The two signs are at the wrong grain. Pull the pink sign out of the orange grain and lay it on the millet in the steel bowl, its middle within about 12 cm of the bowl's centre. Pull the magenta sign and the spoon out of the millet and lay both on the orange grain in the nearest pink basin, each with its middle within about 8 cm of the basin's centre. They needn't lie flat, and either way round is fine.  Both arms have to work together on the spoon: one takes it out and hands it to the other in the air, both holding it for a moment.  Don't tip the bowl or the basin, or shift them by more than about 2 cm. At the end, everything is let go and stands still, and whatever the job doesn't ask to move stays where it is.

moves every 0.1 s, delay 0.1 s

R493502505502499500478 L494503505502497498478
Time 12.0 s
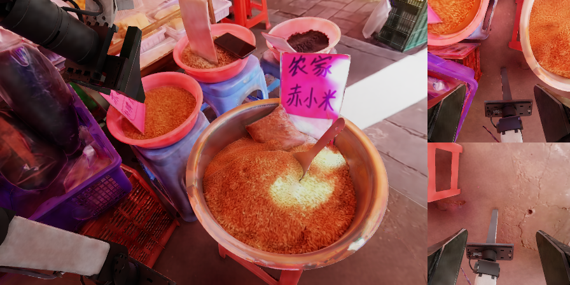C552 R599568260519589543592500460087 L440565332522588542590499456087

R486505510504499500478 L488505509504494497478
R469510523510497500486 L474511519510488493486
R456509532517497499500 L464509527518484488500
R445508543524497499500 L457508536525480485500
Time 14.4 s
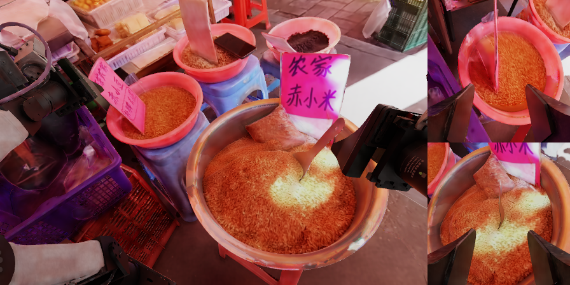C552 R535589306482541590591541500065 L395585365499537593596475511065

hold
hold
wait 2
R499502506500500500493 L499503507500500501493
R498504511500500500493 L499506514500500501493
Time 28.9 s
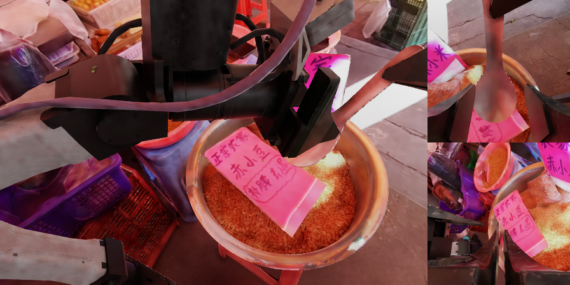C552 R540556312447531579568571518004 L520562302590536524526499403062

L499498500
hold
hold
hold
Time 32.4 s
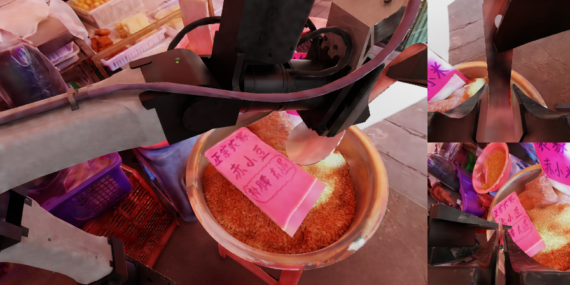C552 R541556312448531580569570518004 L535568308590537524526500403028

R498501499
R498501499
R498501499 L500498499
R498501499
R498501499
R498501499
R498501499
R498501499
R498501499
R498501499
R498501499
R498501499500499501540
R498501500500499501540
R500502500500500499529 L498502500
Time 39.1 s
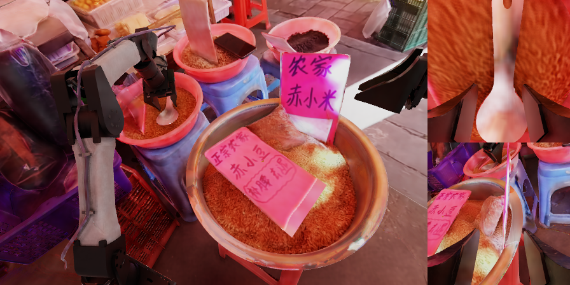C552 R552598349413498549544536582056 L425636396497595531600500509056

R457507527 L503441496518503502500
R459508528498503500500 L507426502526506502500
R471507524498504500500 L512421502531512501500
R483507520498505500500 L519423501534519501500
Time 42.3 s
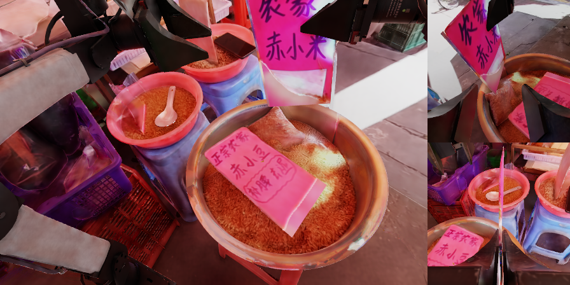C552 R520559350409501541541505591002 L481554345600501493493512401056

R473462458525480496499 L504487497508502498500
R480463463522484498499 L504488497507502498500
R489466470517488498499 L503489498506501499500
R494471475513492499499 L502491499505501499500
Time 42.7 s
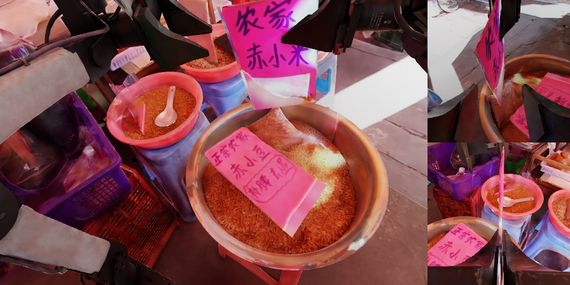C552 R512557344404499526526491596002 L482552345600501491491516402056

R497472479511494499499 L501494499503500499500
R498472480509495500499
R498472480509495500499 L500502500
R498473480508495500499 L500504500
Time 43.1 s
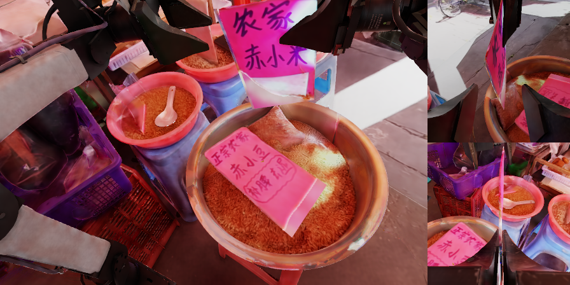C552 R511557343403499524524487596002 L482549345600500490491521403056

R498475482507496500499 L500505499
R499480487505497500499 L500505499
R499490493 L499503499
R500502500
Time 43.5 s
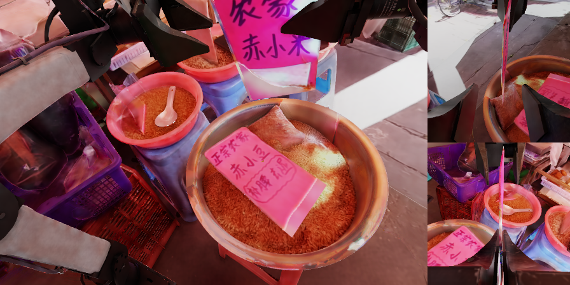C552 R511549338402497520520478596002 L482551344600500490490519402056

R500508503497501500499
R500508504497501500499
R500507504497501500499
R500506504
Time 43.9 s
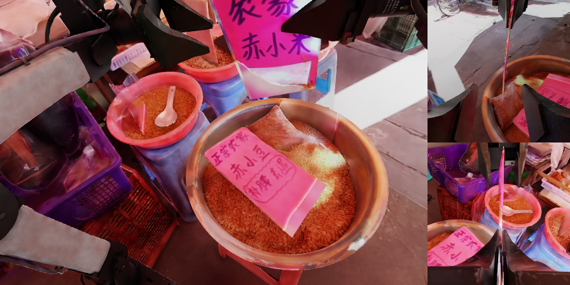C552 R511549337402497519519478596002 L482551344600500490490519402056

R500505504
R500505503
R500505503
R500505503
R500504503
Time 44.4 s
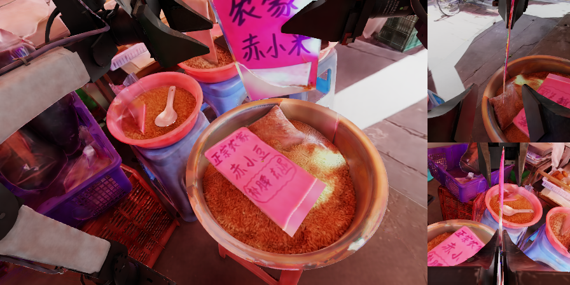C552 R511549337402497519519479596002 L482551344600500490490519402056

R500503503
R500503503
R500502503
R500502503
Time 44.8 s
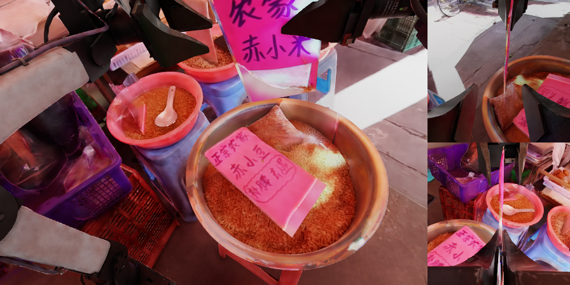C552 R511549337402497519519480596002 L482550344600500490490519402056

R500502502
hold
hold
hold
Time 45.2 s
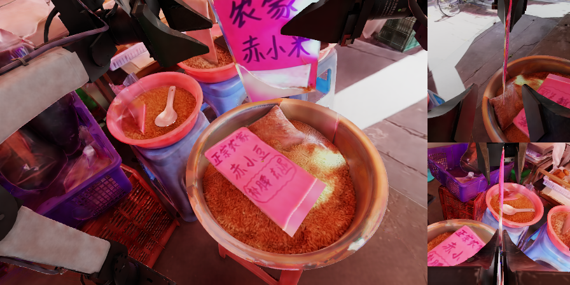C552 R511550337402497519519480596002 L482550344600500490490519402056

L509500498500502500500
L518500496500503500500
L533500493500505500500
L543500492500506500500
L547500497500505501500
L547502502500504501500
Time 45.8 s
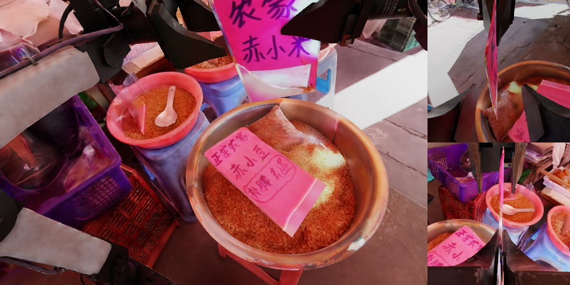C552 R511550337402497519519480596002 L492550338598500481482520404056

L538505506499502501500
L529509508
L517508510497498502500
L510505512498498501500
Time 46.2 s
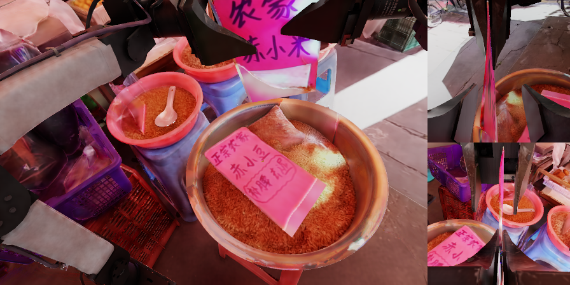C552 R511550337402497519519480596002 L503550336597500476476520405056

L507504511
L506505510
L506506510499498501460
L506505510499498501460
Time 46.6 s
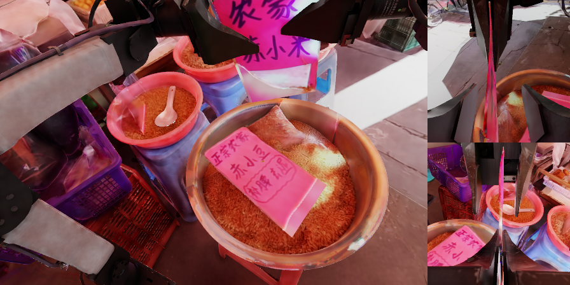C552 R511550337402497519519480596002 L503549336597500476477521405048

L505505509498498501460
L504504505499499501483
L502502501499500501493
L501502500
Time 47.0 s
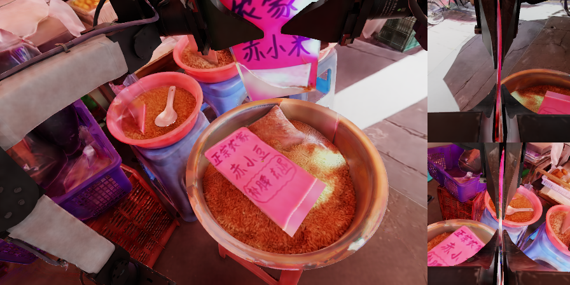C552 R511550338402497520520480596002 L504550339598500478478520404002

R499500498 L501502500
R499501498 L501502500
R499501498 L501502500
R499500498 L501502499
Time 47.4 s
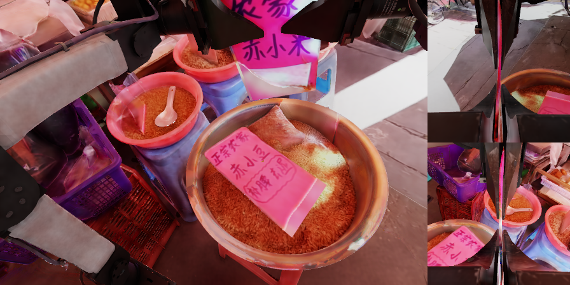C552 R511550338402497521521480596002 L504550339598500478478520404002

L501502499
L501502499
L501502499
L500502499
L500502499
L501502499
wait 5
R499500499500499500540
R499500499500499500540
R500500500500500500540
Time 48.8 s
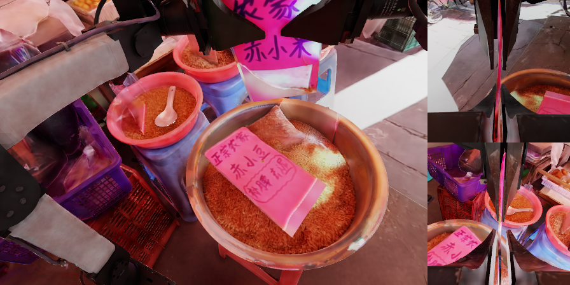C552 R511550338402497519520480596026 L505551338597501477477518404002

R503500502500501500517 L494495503502498499498
R504500503500502500511 L494494503503498498498
R504500503 L495494502503499498498
R504500503 L495494502503499498498
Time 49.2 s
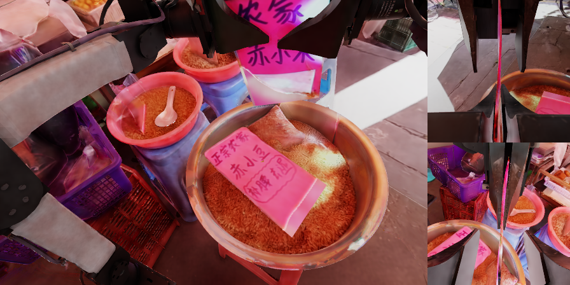C552 R510550337402497518518480596056 L506552338597501476476516404002

R503500503 L496494501503499498498
R502500503 L497494499503500499498
R501500502 L498494498
L499494497
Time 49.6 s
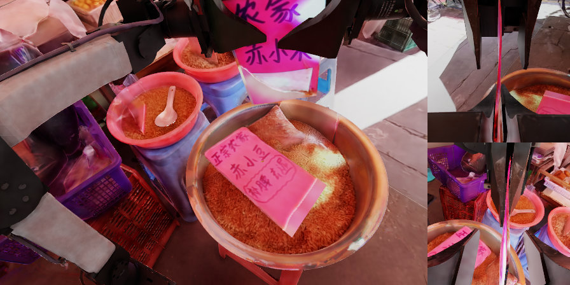C552 R510550337402497518518480596056 L505552339597501477478517404002

R510500499499503500500 L491494499
R520501497499504500500 L483494501
R540501492499509500500 L474496508507494499498
R560492486502513500500 L469500512510489499498
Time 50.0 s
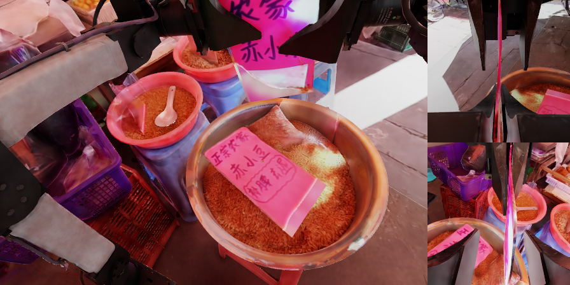C552 R512555338402498520520485597056 L502551341598501480481519404002

R566476481508514500500 L469505515515483499498
R561464479513513499500 L472506519518478500498
R541465481513508499500 L474507525521474502498
R524474484509505499500 L474506530523472503498
